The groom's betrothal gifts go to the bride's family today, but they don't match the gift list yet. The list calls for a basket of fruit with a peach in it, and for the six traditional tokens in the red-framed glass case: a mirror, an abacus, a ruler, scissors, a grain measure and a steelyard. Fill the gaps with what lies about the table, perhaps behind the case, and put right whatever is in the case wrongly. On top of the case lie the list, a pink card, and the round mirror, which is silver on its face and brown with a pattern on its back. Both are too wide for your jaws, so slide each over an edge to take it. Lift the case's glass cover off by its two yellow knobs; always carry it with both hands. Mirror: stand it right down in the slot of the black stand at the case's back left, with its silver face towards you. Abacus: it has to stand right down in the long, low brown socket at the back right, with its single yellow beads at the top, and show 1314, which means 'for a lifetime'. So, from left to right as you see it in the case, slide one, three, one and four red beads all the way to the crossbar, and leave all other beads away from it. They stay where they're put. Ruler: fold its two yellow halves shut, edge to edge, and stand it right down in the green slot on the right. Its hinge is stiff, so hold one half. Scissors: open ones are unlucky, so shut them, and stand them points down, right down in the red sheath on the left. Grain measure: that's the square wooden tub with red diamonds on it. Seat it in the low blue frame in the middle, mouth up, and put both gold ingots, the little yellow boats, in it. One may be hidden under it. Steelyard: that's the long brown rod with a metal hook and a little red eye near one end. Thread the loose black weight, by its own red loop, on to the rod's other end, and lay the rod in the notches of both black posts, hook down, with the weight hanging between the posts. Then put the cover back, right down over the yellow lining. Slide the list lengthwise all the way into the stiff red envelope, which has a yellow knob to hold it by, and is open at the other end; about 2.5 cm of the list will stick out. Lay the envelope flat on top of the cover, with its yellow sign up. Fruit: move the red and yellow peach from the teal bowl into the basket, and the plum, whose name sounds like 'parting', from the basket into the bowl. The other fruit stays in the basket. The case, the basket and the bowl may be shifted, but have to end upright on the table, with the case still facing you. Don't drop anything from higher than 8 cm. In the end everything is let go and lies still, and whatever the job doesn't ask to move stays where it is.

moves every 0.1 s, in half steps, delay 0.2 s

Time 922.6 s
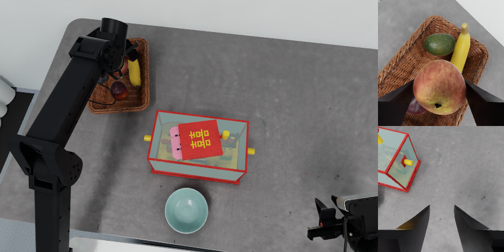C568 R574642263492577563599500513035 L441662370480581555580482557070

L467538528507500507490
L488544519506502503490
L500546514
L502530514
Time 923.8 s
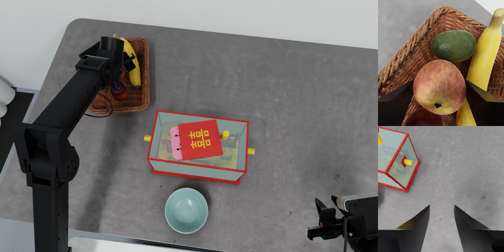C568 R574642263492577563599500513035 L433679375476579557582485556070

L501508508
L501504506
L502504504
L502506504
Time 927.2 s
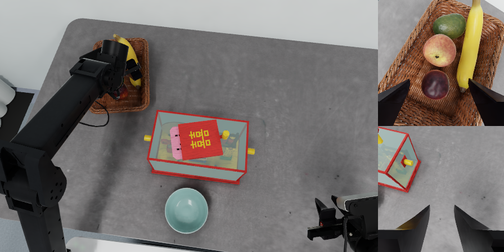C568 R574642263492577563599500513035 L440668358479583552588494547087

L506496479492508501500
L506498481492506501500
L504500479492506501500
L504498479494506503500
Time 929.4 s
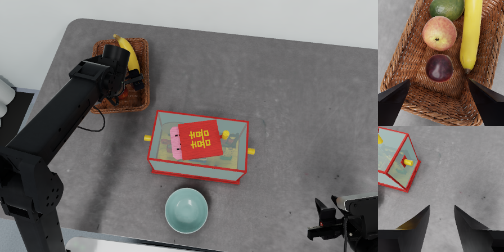C568 R574642263492577563599500513035 L442671352481587546593500537087

L491538527
L493536525
L493534523
L494520517
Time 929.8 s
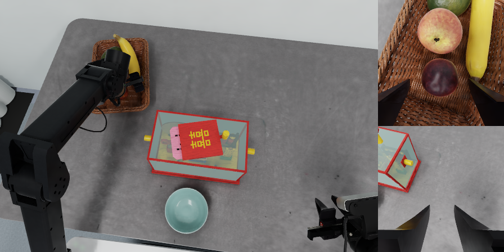C568 R574642263492577563599500513035 L440680356481587545593501537087

L495508511
L499502508504498500462
L499502506502498500462
L498504504502498500475
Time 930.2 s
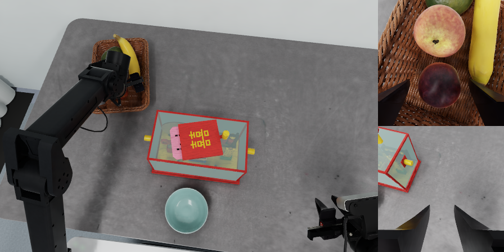C568 R574642263492577563599500513035 L439683358481587545593500537080

L498504502500498500490
L498504502500498500490
L498502502500500500491
L498472500
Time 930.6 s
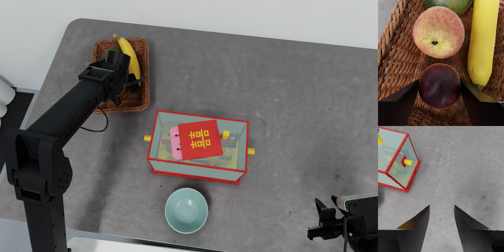C568 R574642263492577563599500513035 L439683358481587546593500537059

L498442498
L498408498
L498386496
L497376494
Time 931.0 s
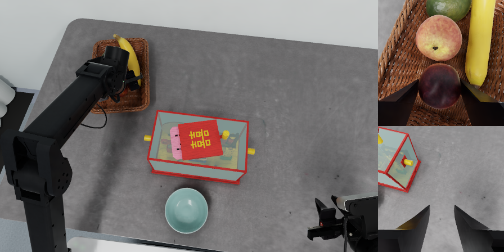C568 R574642263492577563599500513035 L439677359481587546593500538059

L499378488
L518396468492510503490
L538420447485520506490
L551448436483528508490
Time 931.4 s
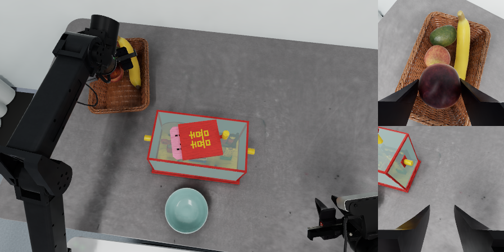C568 R574642263492577563599500513035 L440652360482585549593498538059

L548468432483530508490
L545472436487530508490
L549470440489532507490
L556474441489536505490
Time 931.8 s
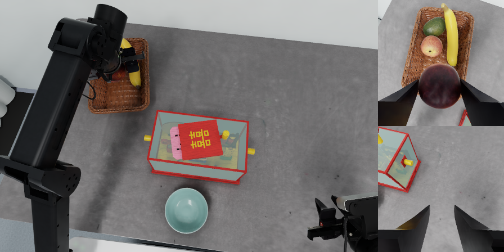C568 R574642263492577563599500513035 L448642350485589544597505523059

L545484453489530505490
L547490456491532505490
L553494454491534507490
L546498462491528505490
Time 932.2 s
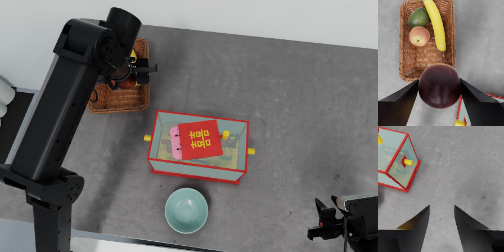C568 R574642263492577563599500513035 L457639342490591541599509505059

L546496458491530505490
L547500454491534505490
L542502461491528505490
L544496459492530503490
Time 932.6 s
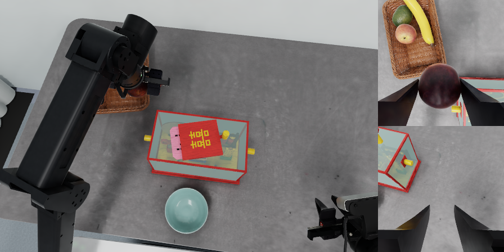C568 R574642263492577563599500513035 L466638334494593537598513484059

L543496451491534505490
L537498457491528505490
L541496453493532505490
L542498449493536505490
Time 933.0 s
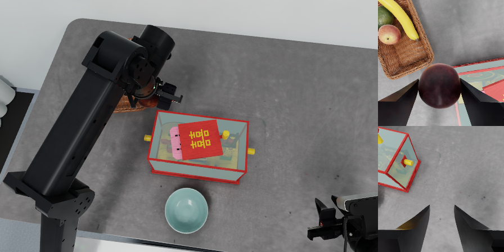C568 R574642263492577563599500513035 L475639327498594533593514466059

L536498460492528503490
L542492461496530500490
L548494458496534502490
L542496463498530500490
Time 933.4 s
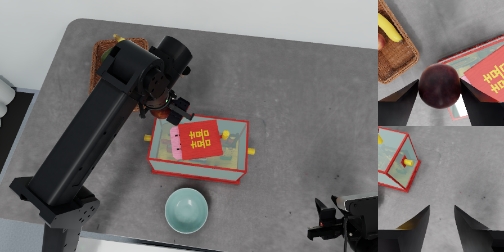C568 R574642263492577563599500513035 L482639319501596529585515449059

L539496453496532500490
L536496446494534503490
L531492456496528502490
L526494447494530503490
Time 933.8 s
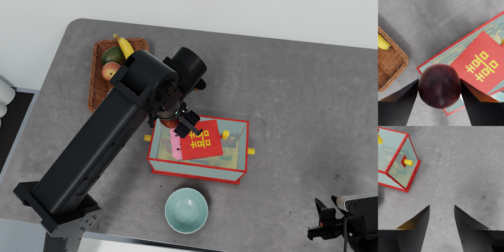C568 R574642263492577563599500513035 L490639312504596527573515433059

L521496437493534505490
L520494447494528503490
L521494441494532503490
L518496433493536505490
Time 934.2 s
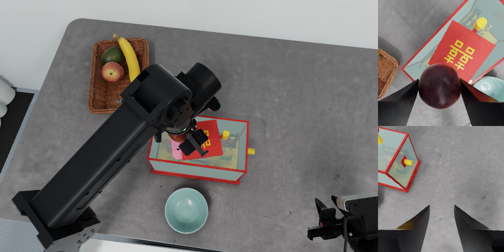C568 R574642263492577563599500513035 L495638303506597523559515420059

L518494448494528503490
L517494442494532501490
L514496434494536503490
L514492446494530501490
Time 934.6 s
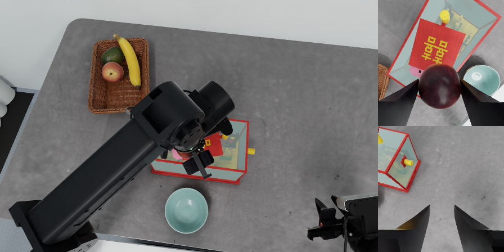C568 R574642263492577563599500513035 L499638293507598518543513411059

L511498442492530501490
L500504434491534505490
L503500443492528503490
L495506442491526505490
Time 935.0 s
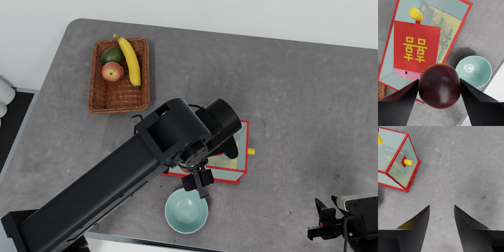C568 R574642263492577563599500513035 L501639283507599513525511404059

L479518438487526512490
L483518438487526512490
L489526439489528507490
L491536437491530505490
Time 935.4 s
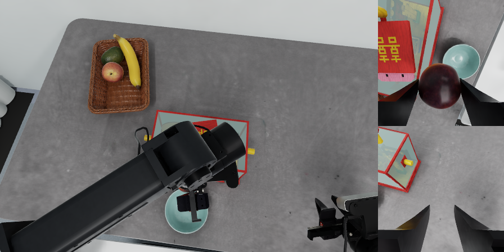C568 R574642263492577563599500513035 L499642273503600507508507401059

L495534442490528503490
L502546462494520499490
L499560476496512496490
L502568480496510496490
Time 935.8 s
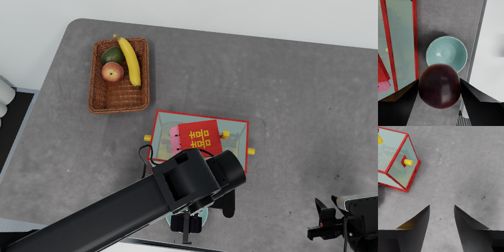C568 R574642263492577563599500513035 L497649263499600502492502400059

L506566485498508496490
L509568489497504494490
L507566493
L505560495
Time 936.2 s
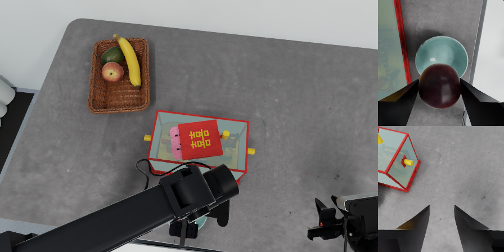C568 R574642263492577563599500513035 L496661261498600501488501401059

L505554495
L505546495
L503532494
L503524494
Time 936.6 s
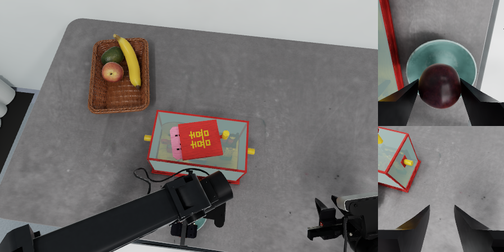C568 R574642263492577563599500513035 L497674260499600501488501401059

L501522494
L501520494
L499516494
L499514494
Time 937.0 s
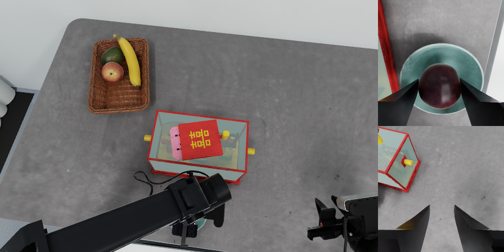C568 R574642263492577563599500513035 L497681260500600502488502401059

L499514492
L501514492
L499514492
L499508492
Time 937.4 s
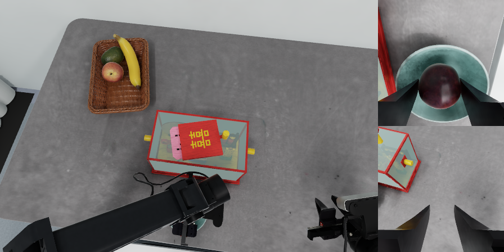C568 R574642263492577563599500513035 L497684261500600502488502401059

L499504492
L499504492
L499504492
L499504492
L499504492
L499502492
L499502492
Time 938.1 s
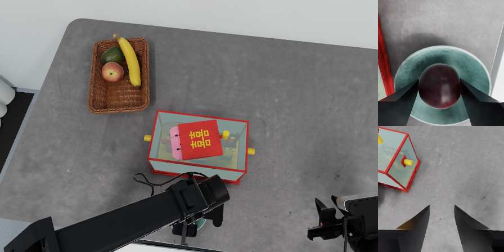C568 R574642263492577563599500513035 L497684261500600502487502401059

L501502492
L501502492
L501502492
L501502494
L501502494
L499502494496500500514
L501502494496500500513
L500500498500500502509
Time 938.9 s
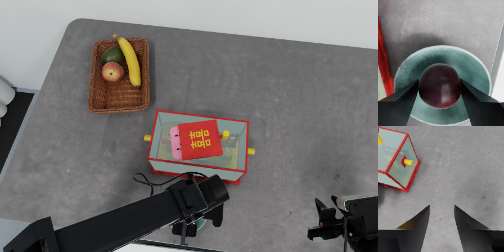C568 R574642263492577563599500513035 L497685260501600501487501401060

L499492508506500501500
L499492510506500501500
L499492508
L499464506
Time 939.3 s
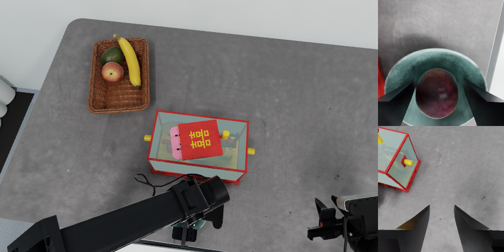C568 R574642263492577563599500513035 L497686259500600498486498401071

L498436504
L492412499
L483406494
L468408488
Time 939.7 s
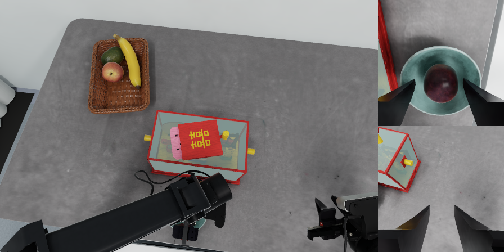C568 R574642263492577563599500513035 L498677260501600500487500401071

L460412483
L462432482
L470448485
L483474492
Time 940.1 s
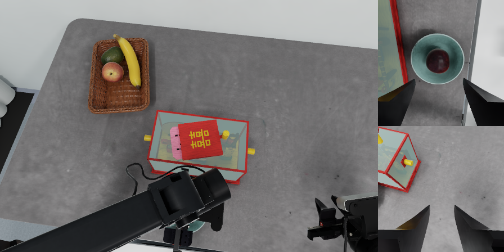C568 R574642263492577563599500513035 L494660258501600500487500401071

L492490497
hold
hold
hold
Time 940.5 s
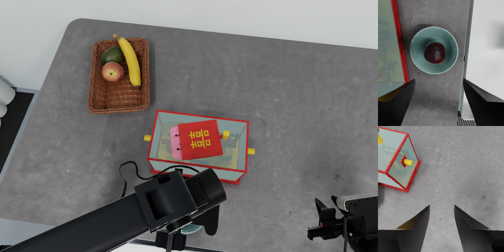C568 R574642263492577563599500513035 L491655257500600500486500401071

hold
hold
hold
hold
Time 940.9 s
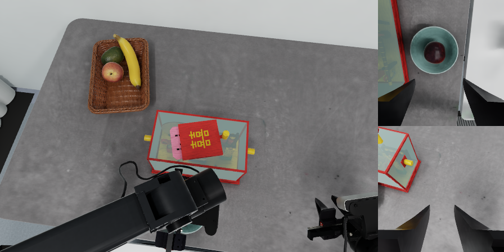C568 R574642263492577563599500513035 L491655257500600500486500401071

hold
hold
hold
hold
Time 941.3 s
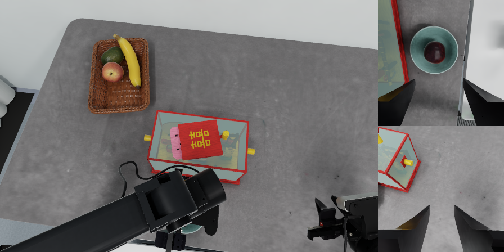C568 R574642263492577563599500513035 L491655257500600500486500401071

hold
hold
hold
hold
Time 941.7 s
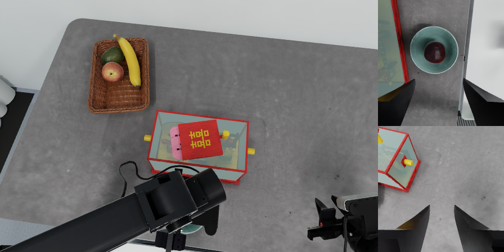C568 R574642263492577563599500513035 L491655257500600500486500401071

done
